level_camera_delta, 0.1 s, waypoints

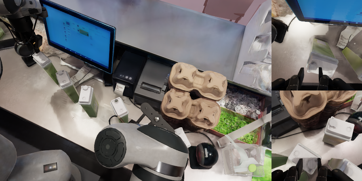R 46 675 157, 27 92 27, 67 2 -75, 34. L -456 674 546, -8 98 -17, 92 0 -40, 34. Camera 906, 0 89 45, 100 0 0

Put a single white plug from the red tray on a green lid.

R501490498499500498500 L502492496500501500499
